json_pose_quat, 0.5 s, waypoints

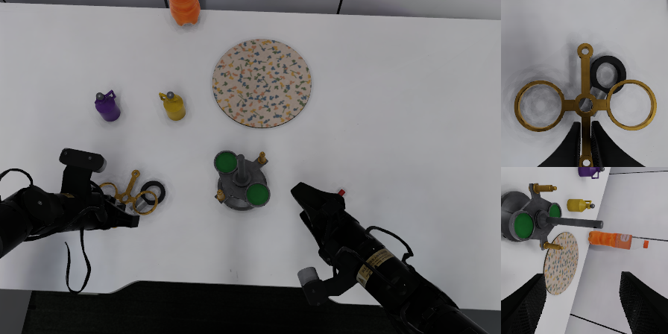R 271 -101 195, 68 60 -42, 31 28 91, 60. L 284 215 59, 26 -28 -92, -22 -95 23, 7. Camera 104 -28 872, 31 1 -95, 4 -100 0
{"right": {"position": [0.271, -0.101, 0.195], "rotation": [0.221, 0.346, 0.767, 0.492], "gripper": 0.060}, "left": {"position": [0.284, 0.215, 0.059], "rotation": [0.132, 0.976, -0.094, 0.145], "gripper": 0.007}}

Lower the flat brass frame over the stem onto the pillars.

{"left": {"position": [0.290, 0.214, 0.068], "rotation": [0.131, 0.974, -0.100, 0.157], "gripper": 0.000}}
